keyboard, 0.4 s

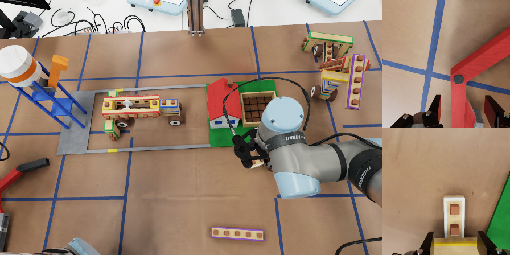R 186 761 235, 8 100 3, -32 0 95, 51. L -686 749 134, -3 97 -23, 97 8 21, 54. Camera 828, -5 91 41, 100 5 0

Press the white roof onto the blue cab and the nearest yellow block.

R> d1 f14 w1
